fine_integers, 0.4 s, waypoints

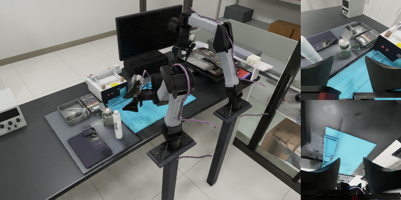R 374 -161 195, 6 -12 -99, -91 -41 0, 63. L 293 296 128, 57 82 -7, 82 -56 3, 86. Camera -489 728 846, 62 -47 -62, -60 -80 0
37365,-16060,19522,25748,-16651,1787,6290,29293,29644,12842,-17001,-9303,-16075,8595

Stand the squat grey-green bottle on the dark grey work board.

37359,-16021,19564,25699,-16698,1858,6259,29117,29670,12835,-16965,-9332,-16076,8642
